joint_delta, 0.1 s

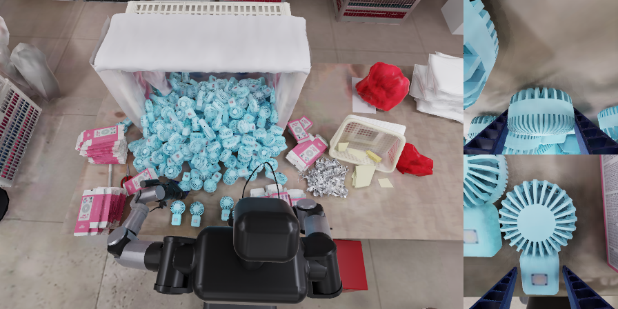R joints -49 -20 84 -108 -31 86 12, 177 13 28, 16 6 -99, -3 -100 -6, 56. L joints -11 57 -25 -79 87 40 -39, 373 323 22, 35 -35 -87, 66 75 -4, 71. Camera -8 58 1348, 41 0 -91, 2 -100 1

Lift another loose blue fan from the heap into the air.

R500500500500500500500501 L498501500500500501498459
